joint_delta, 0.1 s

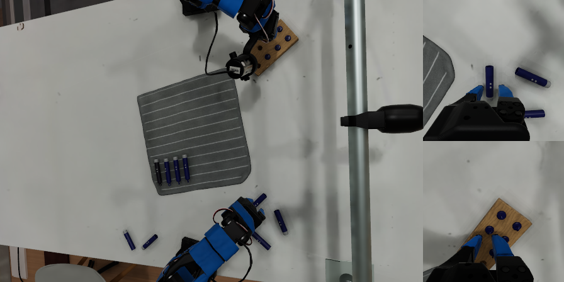R joints -55 1 23 66 22, -167 -206 43, -1 0 -100, -98 21 1, 14. L joints 37 8 19 62 -84, -146 171 32, -1 -1 -100, -75 67 0, 23. Camera -263 -25 665, 34 7 -94, -94 -1 -34

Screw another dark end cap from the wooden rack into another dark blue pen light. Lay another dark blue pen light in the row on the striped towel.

R496527498477501501 L493531511469507501
